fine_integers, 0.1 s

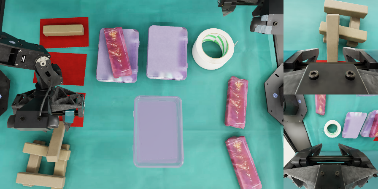R 164 -232 193, 0 0 -100, 0 100 0, 65. L -93 210 77, -62 5 -78, -2 100 8, 46. Camera -134 10 680, 21 -3 -98, 0 -100 3
16365,-23205,19340,24,-31389,63,6500,-9344,21043,7666,519,-24717,-891,4628

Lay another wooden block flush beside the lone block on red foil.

16358,-23208,19320,19,-31376,62,6500,-10491,21318,6564,299,-24740,-1017,4736
